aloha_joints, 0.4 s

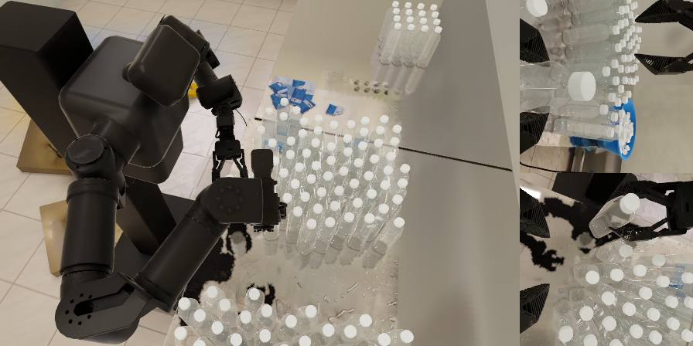R joints 90 -115 -103 -137 -34 54 70, 331 -130 327, -11 36 -93, 96 27 0, 57. L joints 30 47 -23 -154 11 28 -21, 214 -46 242, 33 -88 -33, -94 -34 -1, 49. Camera 431 -526 1148, -14 53 -84, 97 26 0
[0.528, 0.812, -0.402, -2.684, 0.200, 0.492, -0.359, 0.52, 1.572, -2.013, -1.806, -2.385, -0.592, 0.939, 1.224, 0.60]

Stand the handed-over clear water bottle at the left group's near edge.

[0.995, 0.964, -0.130, -2.689, 0.170, 0.175, -0.287, 0.07, 1.572, -2.013, -1.806, -2.385, -0.592, 0.939, 1.224, 0.61]
